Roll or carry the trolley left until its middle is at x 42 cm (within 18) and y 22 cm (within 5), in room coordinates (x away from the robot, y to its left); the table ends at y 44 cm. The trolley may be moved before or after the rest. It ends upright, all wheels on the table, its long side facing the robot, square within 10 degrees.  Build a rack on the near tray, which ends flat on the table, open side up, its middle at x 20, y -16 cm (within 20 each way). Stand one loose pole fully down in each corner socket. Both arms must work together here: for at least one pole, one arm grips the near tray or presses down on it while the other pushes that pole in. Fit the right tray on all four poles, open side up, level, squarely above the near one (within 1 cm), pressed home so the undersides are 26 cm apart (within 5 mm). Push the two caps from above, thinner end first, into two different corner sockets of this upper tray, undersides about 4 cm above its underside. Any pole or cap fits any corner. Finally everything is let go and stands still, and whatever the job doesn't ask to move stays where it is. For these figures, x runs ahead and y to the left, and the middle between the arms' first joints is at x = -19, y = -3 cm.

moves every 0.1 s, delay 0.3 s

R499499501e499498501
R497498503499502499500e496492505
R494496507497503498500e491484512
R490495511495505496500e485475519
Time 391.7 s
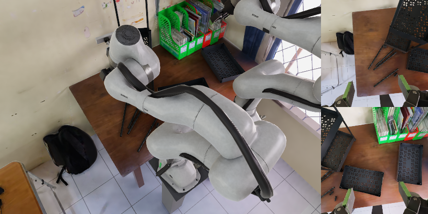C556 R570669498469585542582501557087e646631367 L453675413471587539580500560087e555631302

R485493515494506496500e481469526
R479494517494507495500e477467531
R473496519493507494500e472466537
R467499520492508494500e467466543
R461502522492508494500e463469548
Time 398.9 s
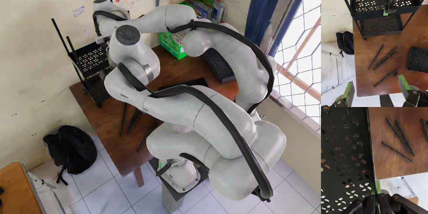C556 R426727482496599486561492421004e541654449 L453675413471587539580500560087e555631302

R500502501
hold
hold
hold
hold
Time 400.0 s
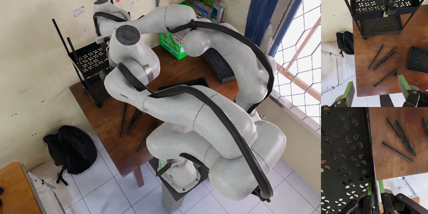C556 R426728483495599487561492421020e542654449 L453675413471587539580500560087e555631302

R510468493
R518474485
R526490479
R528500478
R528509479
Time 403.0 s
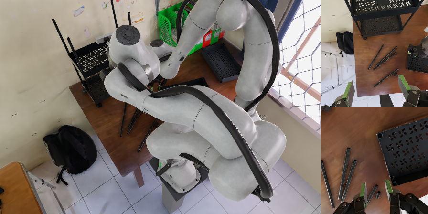C556 R493769467497600497599504512040e571619446 L453675413471587539580500560087e555631302

R505513502501495500500
R507517501501496500500
R505514503501497501500
R502508502
R502506501500498500500
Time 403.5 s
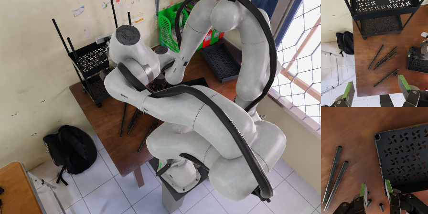C556 R498779467496600498597504523040e567623450 L453675413471587539580500560087e555631302

R503508502
R502508502500498501500
R502508503
R503507502501498500500
R502506501
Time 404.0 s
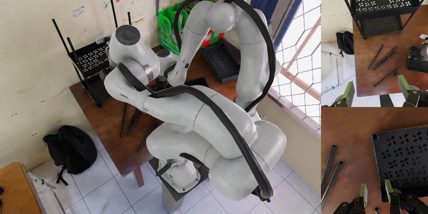C556 R500783467496600498596505527040e565626451 L453675413471587539580500560087e555631302

R499503501
R498501502
R499501503
R499501502
hold
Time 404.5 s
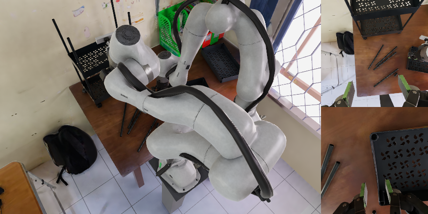C556 R501785467496600498595505529040e564627452 L453675413471587539580500560087e555631302

hold
hold
hold
hold
R500508500 L499508503498501499460
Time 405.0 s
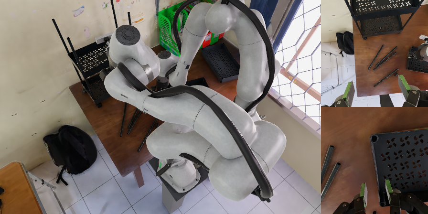C556 R500786467495600499596505529040e564627452 L453675413471587539580500560087e555631303

R501516499 L497515506496501498460
R500528499500500501490 L495526511494502496460
R500534500500500501490 L493529514492502495460
R499530501500500500492 L493532514492502495461
R498522501 L493530514492502495471
R498507501500500500470 L494531513492502495481
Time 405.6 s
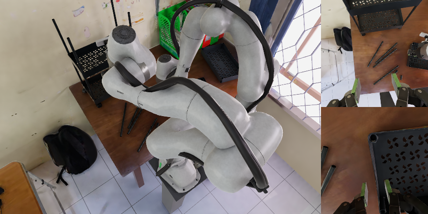C556 R501794467495600498596505529034e560632453 L452683415476591534581500559060e550625307

R500501500500500501470 L493530514492503495490
R501499500500500501473 L492531514492503496500
R501499500500500500483 L494531513492502496500
R500499500500500500493 L495532511492503496500
L496532511492504496500
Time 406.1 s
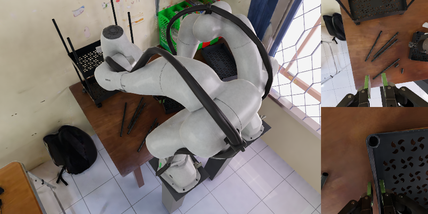C556 R501801467495600498596505529012e554639455 L449700422487597520584500555026e536611322

L497533508491505496500
L498533506491505496500
R500499507500504500497 L499533504492506497500
R500499515500507500497 L501534502493507497500
R499500526500512500497 L503534498493508498500
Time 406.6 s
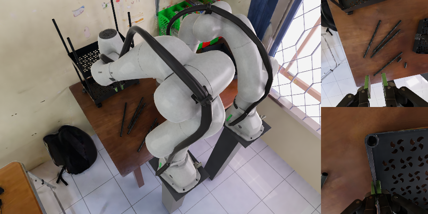C556 R501801467495600498596505529004e554639455 L447718427496600505587501549026e521604340

R499501531500515500497 L504534496492508498500
R498502532500516500497 L506533494493509499500
R498501531500515500497 L507532493494510499500
R497501531499515500497 L509531489494510500500
R497501532499516500497 L510530487494511500500
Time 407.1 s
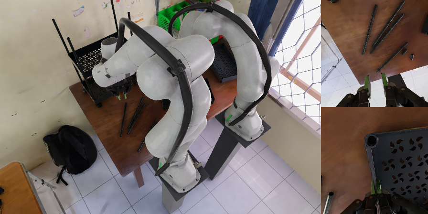C556 R500800478495600500599505510004e556639459 L449736425501600491593503536026e511603355

R499502533499516500497 L512530487495511500500
R501502531500516499497 L512529486496511500500
R503502531500516499497 L511529484496511500500
R503502531500516500497 L512529484496511500500
R506502531500517500497 L512529485495512500500
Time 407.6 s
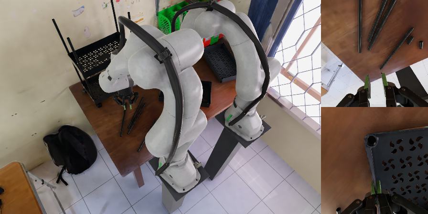C556 R500800496495600501598506480004e559642464 L455752419499598480599504516026e505605364

R508503532500517500497 L512528485495512501500
R509503530500517500497 L512528485495511501500
R510503530499517500497 L512529484496511501500
R512503530499517500497 L511529484496511500500
R512502530500517500497 L511529485496511500500
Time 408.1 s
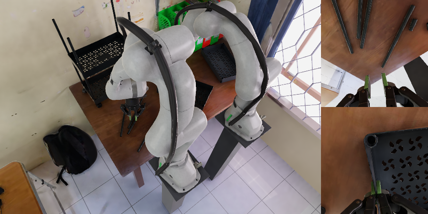C556 R503800513496600503587505451004e560645467 L462767411495596472600504494026e500608373

R511502529500516500497 L511529485495511501500
R510503526500515500497 L511527487496510501500
R506503518500510500497 L506517492498506501500
R504503510500506500497 L503513494499505500500
R501502506500505500497 L503512493498506500500
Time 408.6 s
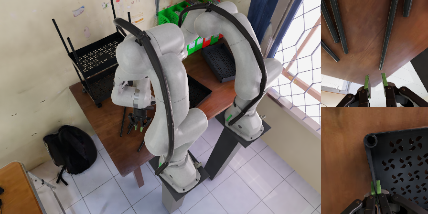C556 R510800528497600504568505426004e562648471 L469782402489593465596502473026e493614385

R502501508500504500497 L506515492498505500500
R502502508500503500497 L505513495498504501500
R501502505500503500497 L501507497499503501500
R500502503 L501506497499503500500
L501506498
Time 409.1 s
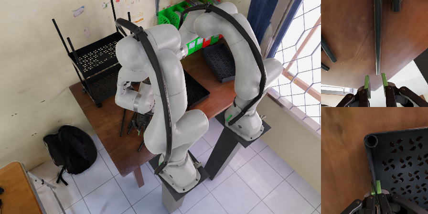C556 R512801534497600504559505420004e562649473 L473789398485592463593500464026e491620393

L502507497499502500500
L502507498499503501500
L502506498499503501500
L501505498
L500502499
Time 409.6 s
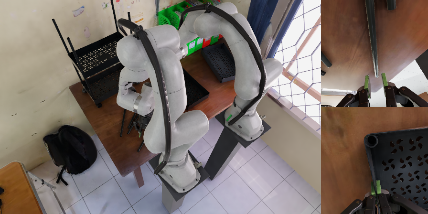C556 R512801535497600504558505419004e562650473 L474793396484591462591500460026e491623397

hold
hold
hold
L499503500
L499506500
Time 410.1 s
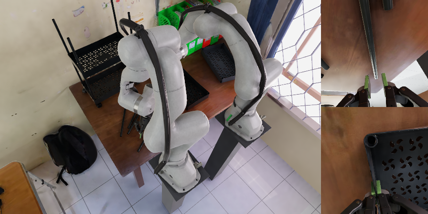C556 R512801535497600504558505418004e562650473 L474794396482591461591500458026e492625400

L499508500
L500508501
L499507501
L499506500
L499507500
L500507500
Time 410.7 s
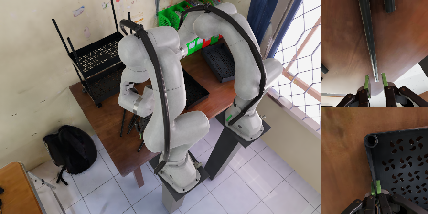C556 R512801535497600504558505418004e562650473 L474797396482591462591500458026e491627402

L500507500500501500500
L500507500
L499508500
L499507500
L499507500
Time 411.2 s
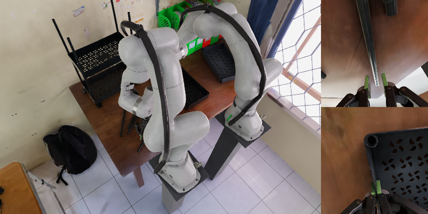C556 R512801535497600504558505418004e562650473 L474800396482591462590500457026e491630405

L499507501
L500506500
L500506500
L499504500
L499505500
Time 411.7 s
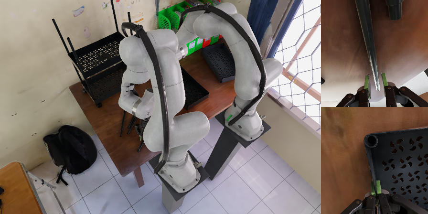C556 R512801535497600504558505418004e562650473 L474803396482591462590500457026e491633408

L500506500
L500506500
L500500500
hold
L500499500
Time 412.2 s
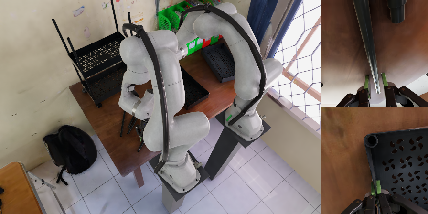C556 R512801535497600504558505418004e562650473 L474805395482591462590500457026e491635410

hold
L500498500500500500473
L501498499500500500473
L501498499500500500476
L500499499500500500486
L500499500500500500488
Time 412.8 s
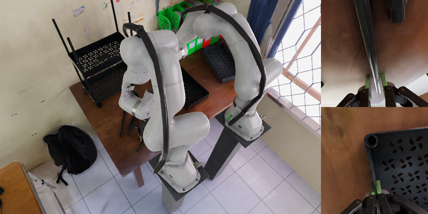C556 R512801535497600504558505418004e562650473 L474804396482591462590500457019e491635410

L500499500500500500488
L500487500502502499488
L500475500505503497490
L509465507509505494490
L517467513510507492490
L523477518509508492490
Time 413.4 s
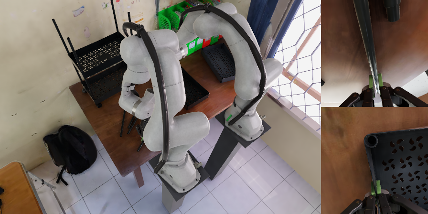C556 R512801535497600504558505418004e562650473 L474802396482592464589500455011e491632407

L525486520507508493490
L525490520507507493490
L525489520507506493490
L524487520507506492490
L524487519507507492490
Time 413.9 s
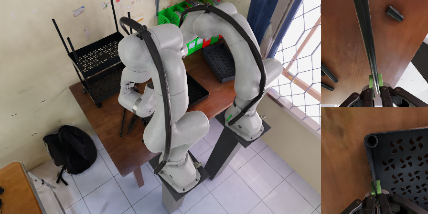C556 R512801535497600504558505418004e562650473 L484789405491598481582497443011e494619393

L524488519507507493490
L525488520508507493490
L525488521507507493490
L524488519507506492490
L523487519507506492490
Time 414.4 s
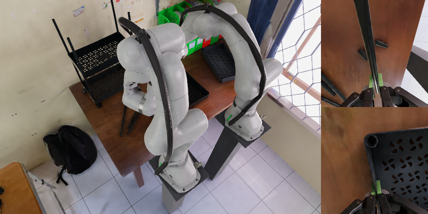C556 R512801535497600504558505418004e562650473 L497782416502600496574496432011e494615386

L525487520508507492490
L525489521507507493490
L527491521507506492490
L526491523507506491490
L525491523507506491490e468514496
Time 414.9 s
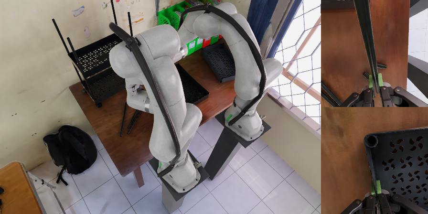C556 R512801535497600504558505418004e562650473 L510776427515598509564497423011e488614380

L524493522506506491490
L526494524505506491490
L527495524505506491490
L526495523505505491490e474523506
L525497522505505490490
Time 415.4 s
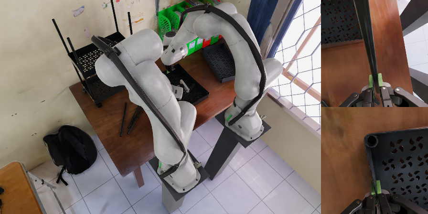C556 R512801535497600504558505418004e562650473 L524771438532593518554498416011e475620379

L527497523505505490490
L525499523504505490490
L525499524504505490490
L526498525504505490490
L525499524504505490490
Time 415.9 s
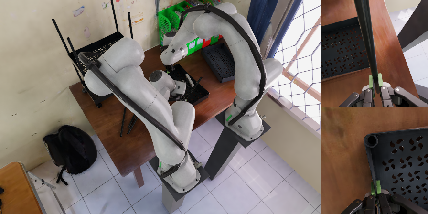C556 R512801535497600504558505418004e562650473 L538769449549584522545497411011e461634382

L526499522504505490490
L525499524504505490490
L525499524504505490490
L525498524504505490490
L526498524504505490490
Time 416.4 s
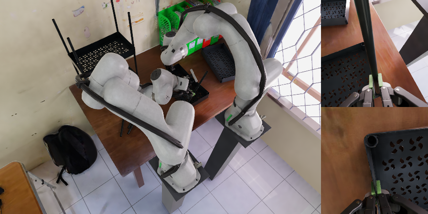C556 R512801535497600504558505418004e562650473 L552769461565572522535497407011e448657385

L525499524504505490490
L526500523504505490490
L526501520503504490490e506540510
L517501513502503494490e507520510
L514502508501502496490
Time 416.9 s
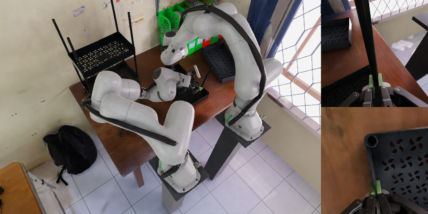C556 R512801535497600504558505418004e562650473 L565768472579558521526499403011e444682387

L513501507501501496490
L515503506501501494490
L512504506501501495490e506512507
L507503504e505498509
L505501504501501499490
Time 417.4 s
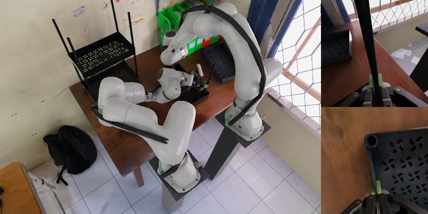C556 R512801535497600504558505418004e562650473 L575769477586548518521499402011e446695391

L507501503
L506502503500500497490e503505504
L506502502500500497490
L507501504501500498490
L504501504
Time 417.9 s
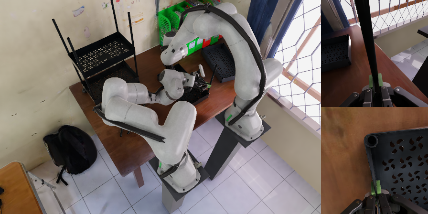C556 R512801535497600504558505418004e562650473 L579771478588545517519500402011e449699394

L501501503
Le500496502
Le500496502
hold
hold
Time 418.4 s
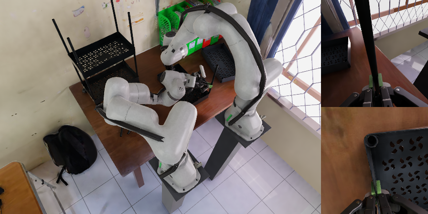C556 R512801535497600504558505418004e562650473 L581771479589543517519500402011e450700395

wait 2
L499502502
L499504504
L499504503
L500506501
L500507500
L500506501e503495505
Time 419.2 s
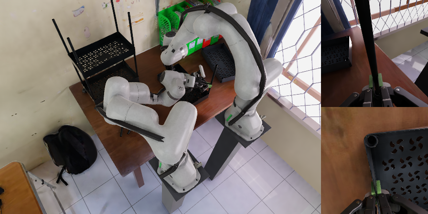C556 R512801535497600504558505418004e562650473 L581772480589543518520500402011e450700396

L501505501e503493507
L500506501
L500505500
L499507499
L500507500
